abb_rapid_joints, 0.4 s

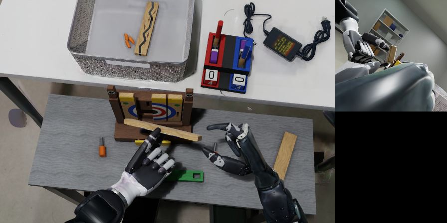R joints -10 -14 22 -4 -9 -21 -1, 380 -15 132, 2 97 23, 78 -16 61, 38, tips -29 81 168, -31 140 177, -32 98 117, -51 101 113, -69 103 108. L joints -11 22 -36 -33 -113 -13 48, 394 82 126, 78 -43 46, 34 -32 -88, 32, tips -12 95 169, -14 146 179, 0 104 118, 20 108 119, 38 109 119. Camera 150 50 875, 36 3 -93, 8 -100 0
T_ROB_R: MoveAbsJ [-10.3,-14.1,22.3,-4.2,-9.1,-20.8,-1.2], vmax, fine, tool0;
T_ROB_R: g_MoveTo 37.9;
T_ROB_R: Set_thumb [-29.2,81.3,168.2];
T_ROB_R: Set_index [-31.3,140.2,177.2];
T_ROB_R: Set_middle [-32.5,97.8,116.8];
T_ROB_R: Set_ring [-51.2,100.5,112.9];
T_ROB_R: Set_little [-68.8,102.9,107.6];
T_ROB_L: MoveAbsJ [-10.6,22.1,-36.1,-32.9,-113.3,-13.2,48.1], vmax, fine, tool0;
T_ROB_L: g_MoveTo 32.1;
T_ROB_L: Set_thumb [-12.3,95.2,168.9];
T_ROB_L: Set_index [-14.0,145.6,178.8];
T_ROB_L: Set_middle [0.2,104.3,117.6];
T_ROB_L: Set_ring [19.8,107.6,119.2];
T_ROB_L: Set_little [37.6,109.4,119.4];

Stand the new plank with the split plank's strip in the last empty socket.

T_ROB_R: MoveAbsJ [-10.6,-12.5,23.1,-4.9,-10.8,-18.9,-1.8], vmax, fine, tool0;
T_ROB_R: g_MoveTo 34.8;
T_ROB_R: Set_index [-31.3,141.1,177.3];
T_ROB_L: MoveAbsJ [-10.6,22.1,-36.1,-32.9,-113.3,-13.1,48.1], vmax, fine, tool0;
T_ROB_L: g_MoveTo 0.0;
T_ROB_L: Set_thumb [-12.3,95.1,168.9];
T_ROB_L: Set_index [-13.9,145.2,178.7];
